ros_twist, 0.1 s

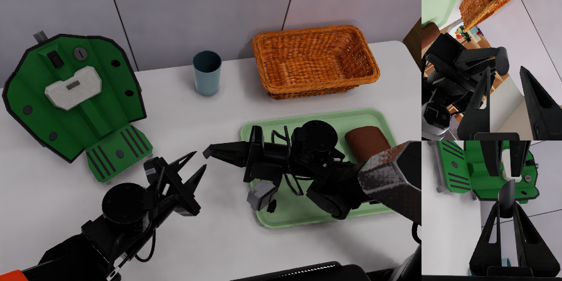R 300 -1 157, 29 96 2, 29 -11 95, 12. L 271 37 175, 67 -69 -29, 70 46 54, 29. Camera 69 47 674, 43 -7 -90, -16 -99 0

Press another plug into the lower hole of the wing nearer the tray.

right_twist: {linear: {x: 0.000, y: 0.000, z: 0.000}, angular: {x: 0.00, y: 0.00, z: 0.00}}
right_gripper: {position: 0.000}
left_twist: {linear: {x: 0.014, y: -0.022, z: -0.010}, angular: {x: 0.00, y: 0.00, z: 0.00}}
left_gripper: {position: 0.029}
